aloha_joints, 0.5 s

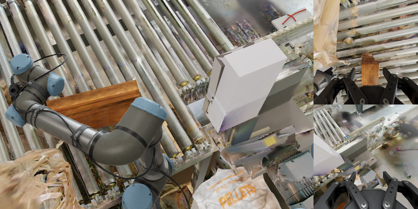R joints -74 -54 -112 -78 83 14, 370 -374 415, 49 -1 -87, -1 -100 1, 87. L joints -21 -96 -93 -84 91 -47, 309 744 254, -2 -1 -100, 90 43 -2, 88. Camera -383 172 1640, 49 7 -87, 15 -99 0
[-0.372, -1.677, -1.619, -1.464, 1.580, -0.818, 1.00, -1.293, -0.936, -1.946, -1.361, 1.445, 0.253, 1.00]

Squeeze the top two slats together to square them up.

[-0.370, -1.684, -1.665, -1.413, 1.580, -0.815, 1.00, -1.293, -0.936, -1.946, -1.361, 1.445, 0.253, 1.00]
